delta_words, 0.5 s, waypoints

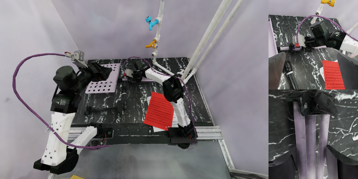R 1 804 583, -45 83 32, 8 -32 94, 43. L -176 433 383, 41 11 91, 85 -41 -33, 86. Camera 853, -2 86 51, 100 2 0

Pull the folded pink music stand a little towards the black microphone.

R left 10 down 1 near 21 tipnear 3 cw 5 tipleft 1 close 39 L right 0
